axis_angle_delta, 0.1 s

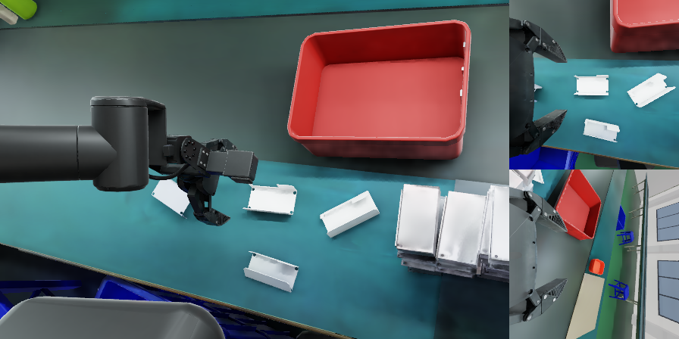R 483 -324 208, 78 23 -59, 28 -96 -1, 108. L 364 244 51, 0 0 -100, -100 5 0, 108. Camera 145 -202 854, 28 44 -85, 14 -90 -41

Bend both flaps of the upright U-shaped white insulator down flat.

left position: 0.0 -0.2 0.1; rotation: 0.61 0.59 -0.53 0.7; gripper: 9.8
